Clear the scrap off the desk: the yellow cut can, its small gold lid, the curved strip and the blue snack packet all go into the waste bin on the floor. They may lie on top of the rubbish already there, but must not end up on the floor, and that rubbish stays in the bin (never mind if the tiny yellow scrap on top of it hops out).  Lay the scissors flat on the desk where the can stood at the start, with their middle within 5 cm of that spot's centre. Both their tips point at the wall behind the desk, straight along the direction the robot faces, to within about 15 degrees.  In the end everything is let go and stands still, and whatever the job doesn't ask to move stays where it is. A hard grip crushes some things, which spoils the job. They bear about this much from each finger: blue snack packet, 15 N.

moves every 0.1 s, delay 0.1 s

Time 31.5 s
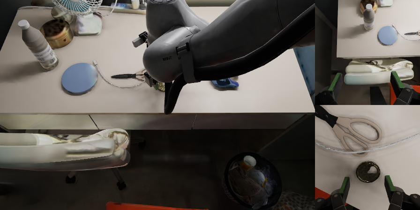C562 R506670361500600500576500565069e572541285 L391578317499586550600501501090e412537166

R501498498
R501498499
hold
hold
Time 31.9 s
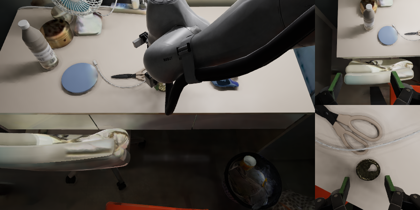C562 R507669361501600500576499565069e573540285 L391578317499586550600501501090e412537166

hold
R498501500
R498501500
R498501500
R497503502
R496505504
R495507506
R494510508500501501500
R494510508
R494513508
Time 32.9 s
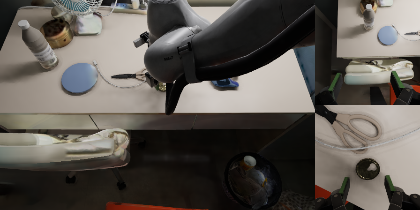C562 R507669360500600500576500565069e573540285 L391578317499586550600501501090e412537166

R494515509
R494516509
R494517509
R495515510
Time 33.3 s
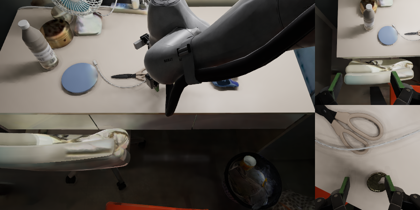C562 R507671360500600499576501565069e573541286 L391578317499586550600501501090e412537166

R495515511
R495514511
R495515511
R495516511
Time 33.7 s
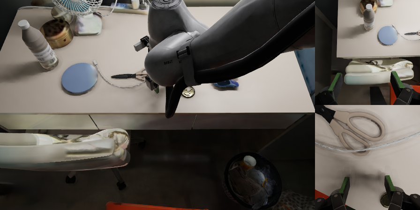C562 R507673360500600499576501564069e572542286 L391578317499586550600501501090e412537166

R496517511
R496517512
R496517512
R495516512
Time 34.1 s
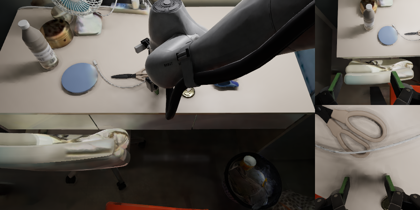C562 R507676360499600498577502564069e572543287 L391578317499586550600501501090e412537166

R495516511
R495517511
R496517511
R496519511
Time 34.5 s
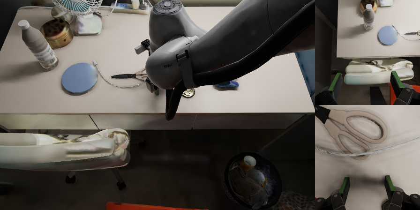C562 R507677360499600498577502564069e572544288 L391578317499586550600501501090e412537166

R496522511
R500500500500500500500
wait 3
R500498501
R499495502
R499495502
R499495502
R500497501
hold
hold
